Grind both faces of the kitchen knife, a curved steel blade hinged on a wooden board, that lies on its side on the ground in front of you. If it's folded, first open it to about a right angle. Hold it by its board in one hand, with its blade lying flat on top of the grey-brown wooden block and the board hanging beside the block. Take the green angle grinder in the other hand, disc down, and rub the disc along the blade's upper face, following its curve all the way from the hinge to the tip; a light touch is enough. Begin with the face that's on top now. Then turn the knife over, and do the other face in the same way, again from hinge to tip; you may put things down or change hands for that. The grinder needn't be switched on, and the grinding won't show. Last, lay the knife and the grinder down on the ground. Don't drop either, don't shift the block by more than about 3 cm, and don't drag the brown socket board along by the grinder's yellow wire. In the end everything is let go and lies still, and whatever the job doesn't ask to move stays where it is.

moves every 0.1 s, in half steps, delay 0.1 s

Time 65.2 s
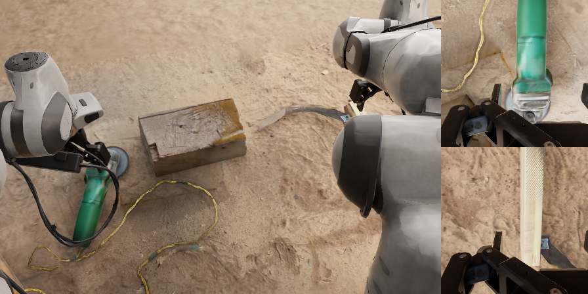C558 R601701401513599493404511476087e557595298 L415704357498600495401498515087e427583254

hold
hold
hold
hold
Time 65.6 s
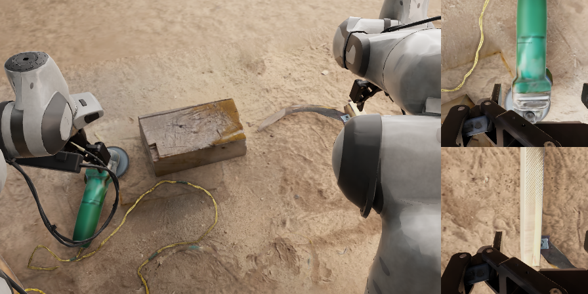C558 R601701401513599493404511476087e557595298 L415704357498600495401498515087e427583254

done
